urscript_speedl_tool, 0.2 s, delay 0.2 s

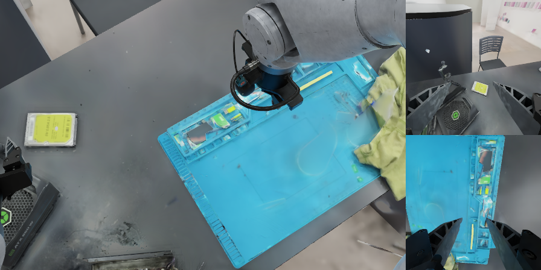R 119 863 365, 1 100 0, -56 1 83, 44. L -311 685 193, -28 58 77, 93 -2 36, 83. Camera 958, 0 95 31, 100 0 0

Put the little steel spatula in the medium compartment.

speedl(in_tool([-0.001, 0.000, 0.002, 0.00, 0.00, 0.00]), a=5) # right
rq_move(115) # right
speedl(in_tool([0.000, 0.000, 0.000, 0.00, 0.00, 0.00]), a=5) # left
rq_move(2) # left
